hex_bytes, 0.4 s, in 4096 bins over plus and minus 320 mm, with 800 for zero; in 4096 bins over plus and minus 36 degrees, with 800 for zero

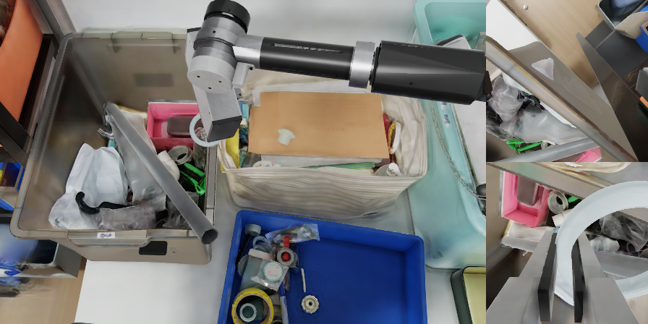R -70 614 430, -18 96 23, 27 27 -93, 7. L -459 618 310, -1 100 -2, -70 1 71, 82. Camera 998, 0 88 47, 100 0 0

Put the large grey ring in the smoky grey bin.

7C67868978407E78EBFFF800800800800800800000
